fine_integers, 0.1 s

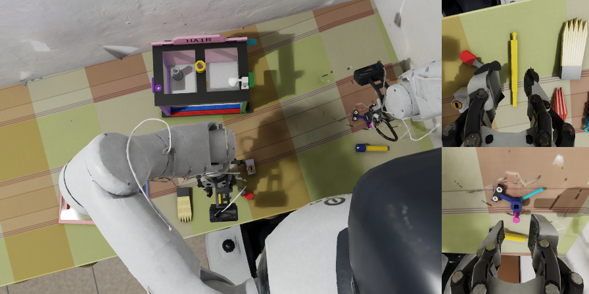R 283 -277 63, 0 0 -100, 9 -100 0, 33. L 186 193 62, -44 6 -90, 17 99 -2, 30. Camera 209 171 1185, 8 -1 -100, -25 -97 -1
28350,-27740,6269,-31373,-1438,-48,3333,18606,19295,6212,-2277,-26770,-313,2961

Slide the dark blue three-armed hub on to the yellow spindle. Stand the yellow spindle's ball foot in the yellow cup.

28436,-27670,5494,-31366,-1443,-55,3414,18723,19267,5412,-2288,-26771,-333,3050
